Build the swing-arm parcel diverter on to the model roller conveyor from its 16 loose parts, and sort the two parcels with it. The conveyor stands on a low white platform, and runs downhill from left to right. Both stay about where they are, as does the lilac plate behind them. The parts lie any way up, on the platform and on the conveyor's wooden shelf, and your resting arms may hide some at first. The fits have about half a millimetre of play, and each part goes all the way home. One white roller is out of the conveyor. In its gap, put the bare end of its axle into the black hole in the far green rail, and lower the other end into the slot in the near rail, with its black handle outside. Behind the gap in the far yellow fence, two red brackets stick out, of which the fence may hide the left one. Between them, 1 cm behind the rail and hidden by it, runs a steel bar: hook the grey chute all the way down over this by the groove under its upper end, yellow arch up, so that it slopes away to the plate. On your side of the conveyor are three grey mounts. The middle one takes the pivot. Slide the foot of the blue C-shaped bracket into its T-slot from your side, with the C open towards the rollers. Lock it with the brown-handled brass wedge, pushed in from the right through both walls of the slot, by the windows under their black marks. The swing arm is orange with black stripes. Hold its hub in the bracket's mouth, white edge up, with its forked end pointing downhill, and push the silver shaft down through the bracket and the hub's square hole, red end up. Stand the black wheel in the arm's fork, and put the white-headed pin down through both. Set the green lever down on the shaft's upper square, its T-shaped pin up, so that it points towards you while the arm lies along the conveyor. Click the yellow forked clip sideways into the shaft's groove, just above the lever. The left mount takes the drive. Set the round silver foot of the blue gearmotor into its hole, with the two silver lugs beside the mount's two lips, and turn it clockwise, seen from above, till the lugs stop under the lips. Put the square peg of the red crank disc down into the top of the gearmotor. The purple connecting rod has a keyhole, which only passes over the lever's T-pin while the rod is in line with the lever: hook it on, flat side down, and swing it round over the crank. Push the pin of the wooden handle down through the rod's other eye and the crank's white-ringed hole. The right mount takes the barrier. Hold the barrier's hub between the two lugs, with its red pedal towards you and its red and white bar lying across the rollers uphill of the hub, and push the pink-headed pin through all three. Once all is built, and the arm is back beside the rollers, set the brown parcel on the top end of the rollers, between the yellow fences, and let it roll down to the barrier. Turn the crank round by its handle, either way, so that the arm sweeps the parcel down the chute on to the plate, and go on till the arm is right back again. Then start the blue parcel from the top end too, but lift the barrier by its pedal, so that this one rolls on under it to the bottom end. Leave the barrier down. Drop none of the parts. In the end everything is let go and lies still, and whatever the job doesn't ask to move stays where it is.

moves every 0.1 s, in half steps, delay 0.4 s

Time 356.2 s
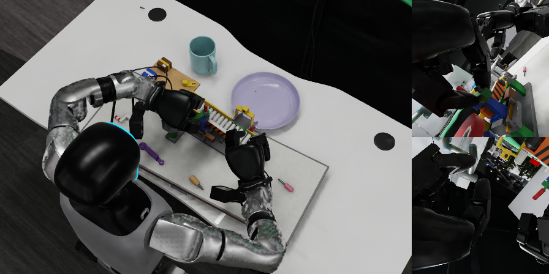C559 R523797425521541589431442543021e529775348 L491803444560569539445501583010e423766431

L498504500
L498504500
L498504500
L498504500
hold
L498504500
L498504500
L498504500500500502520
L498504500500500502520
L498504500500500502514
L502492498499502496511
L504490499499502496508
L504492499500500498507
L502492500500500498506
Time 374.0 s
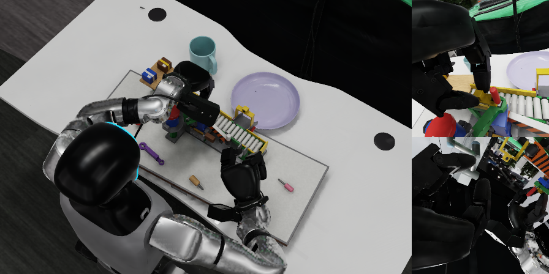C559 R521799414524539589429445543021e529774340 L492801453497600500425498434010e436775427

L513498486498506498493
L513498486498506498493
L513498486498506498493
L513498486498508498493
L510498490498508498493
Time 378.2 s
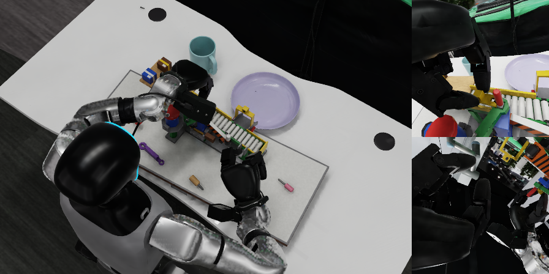C559 R521799414524539589429445543021e529774340 L492800453501600500423500437010e434776427

L500502500
L502500498
L503500496
L505498497
L508498493
L508498491
L508498491
L510498490
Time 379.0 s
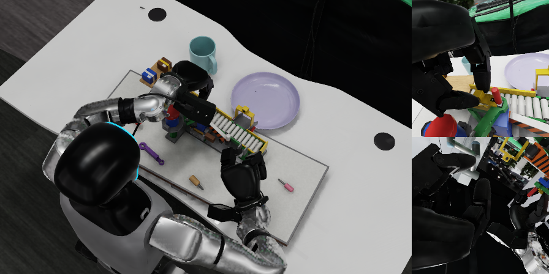C559 R521799414524539589429445543021e529774340 L492801453500600500423500437010e434776427

L513498488
L513498486
L513498488
L510498490
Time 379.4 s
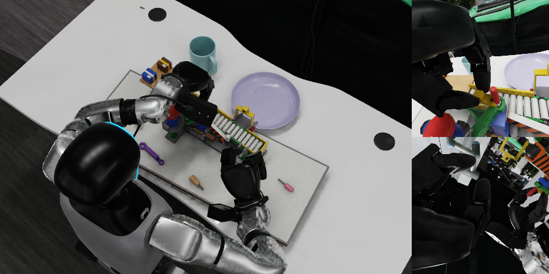C559 R521799414524539589429445543021e529774340 L492801452500600500423500436010e435776427

L510498490
L510498490500506500493
L510498490500506500493
L510498490
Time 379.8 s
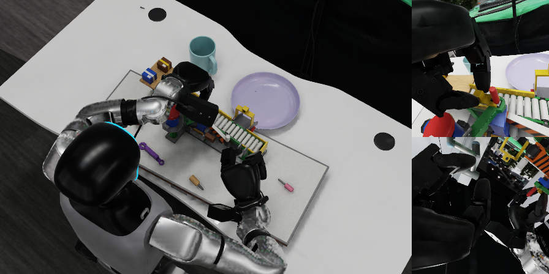C559 R521799414524539589429445543021e529774340 L493801452500600501425500434010e436776427

L510498490
L510498492
L508498491
L508498491
L508498491
L506498493
hold
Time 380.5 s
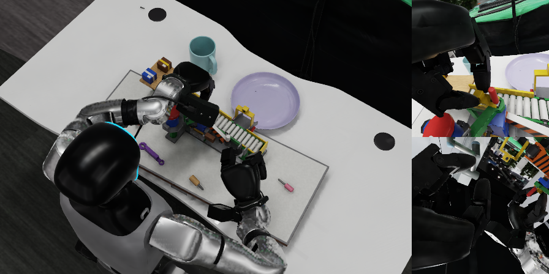C559 R521799414524539589429445543021e529774340 L493801452499600501424500435010e436776427

hold
hold
hold
hold
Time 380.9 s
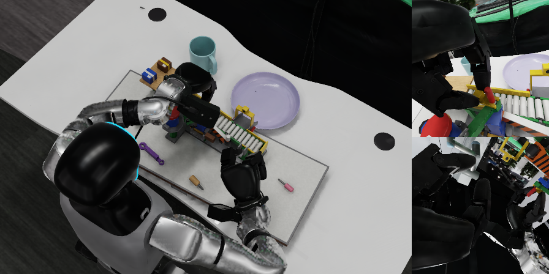C559 R521799414524539589429445543021e529774340 L494800451500600501423500436010e437776427

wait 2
L500502498500500500520
L500502500500500500520
L500494500500500500514
L491484512502494500510
L491466514502492500508
L491454512502494500506
L471450512502492500506
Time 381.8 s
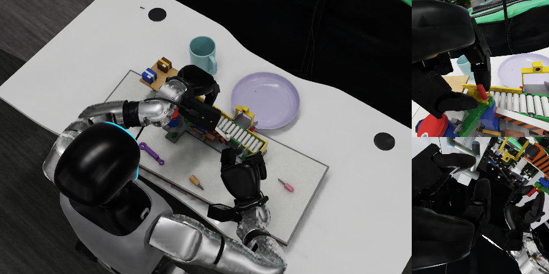C559 R521799414524539589429445543021e529774340 L496800449500600500420500439016e437776427

L450452514502488500506
L432456510502488498507
L427458507503490496507
L427464505503490495506
